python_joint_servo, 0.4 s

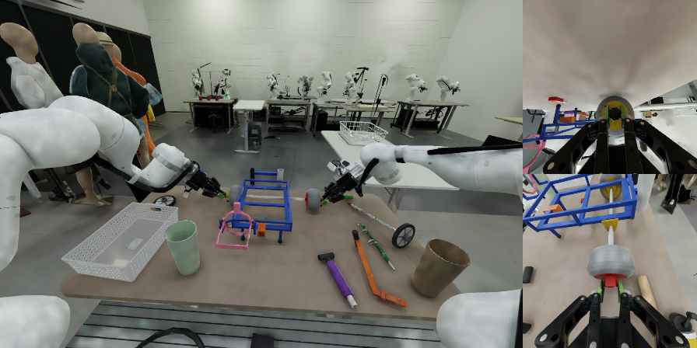R joints -53 56 65 -99 -7 123 -82, 641 -277 47, -10 69 -71, 99 0 -13, 28. L joints 11 31 -18 -102 -51 123 -61, 648 194 49, -1 -76 -65, 100 0 -1, 23. Camera -102 -27 571, 88 4 -47, 6 -100 1
right.servo_j([-0.926, 0.969, 1.137, -1.722, -0.114, 2.141, -1.424])
right.gripper.move(0.028)
left.servo_j([0.191, 0.545, -0.312, -1.772, -0.897, 2.151, -1.062])
left.gripper.move(0.023)

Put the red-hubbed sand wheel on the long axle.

right.servo_j([-0.914, 0.970, 1.136, -1.723, -0.114, 2.151, -1.415])
right.gripper.move(0.000)
left.servo_j([0.188, 0.552, -0.309, -1.773, -0.890, 2.156, -1.060])
left.gripper.move(0.000)
